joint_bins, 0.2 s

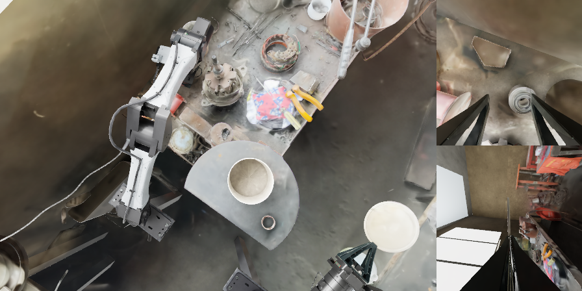R joints -7 40 25 20 0 85, 309 -270 315, 99 -13 8, 7 -10 -99, 3. L joints 15 144 126 -75 -16 -95, 446 395 36, -11 26 -96, 94 33 -2, 66. Camera 240 96 982, 8 6 -99, 59 -81 0

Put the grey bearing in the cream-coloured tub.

128 128 128 128 128 128 0 128 129 130 126 128 128 169
